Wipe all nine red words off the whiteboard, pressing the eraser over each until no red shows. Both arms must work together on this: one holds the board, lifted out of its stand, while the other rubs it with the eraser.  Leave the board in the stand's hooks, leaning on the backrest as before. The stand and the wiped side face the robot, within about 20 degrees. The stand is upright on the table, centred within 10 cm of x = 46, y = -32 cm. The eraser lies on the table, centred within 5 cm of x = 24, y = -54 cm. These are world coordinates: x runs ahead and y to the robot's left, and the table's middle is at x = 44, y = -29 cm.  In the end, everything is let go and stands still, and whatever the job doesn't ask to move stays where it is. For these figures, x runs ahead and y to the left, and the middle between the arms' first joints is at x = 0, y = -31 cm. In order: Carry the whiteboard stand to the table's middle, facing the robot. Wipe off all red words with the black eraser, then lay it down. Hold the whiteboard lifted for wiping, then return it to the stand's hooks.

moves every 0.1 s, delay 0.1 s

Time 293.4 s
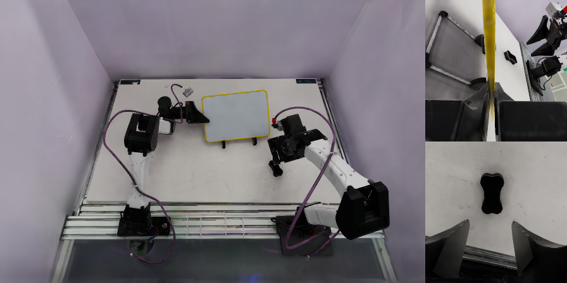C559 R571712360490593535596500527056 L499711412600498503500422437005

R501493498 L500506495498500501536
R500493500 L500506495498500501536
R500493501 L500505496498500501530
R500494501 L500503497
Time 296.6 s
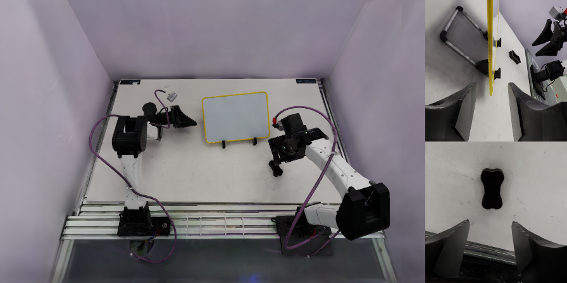C559 R571710359490593534596500527056 L484711410599499516509422438040

done
